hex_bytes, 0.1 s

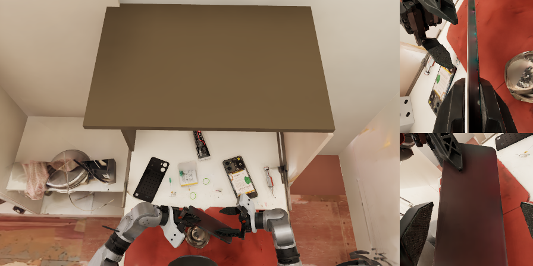R 70 1013 221, -95 31 6, 23 55 81, 82. L -2 1004 216, 84 54 1, -46 72 -53, 9. Camera 1126, 1 89 46, 100 -1 0

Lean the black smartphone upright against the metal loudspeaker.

7F980679C7A98037F80008108147FB7E981078EFFF
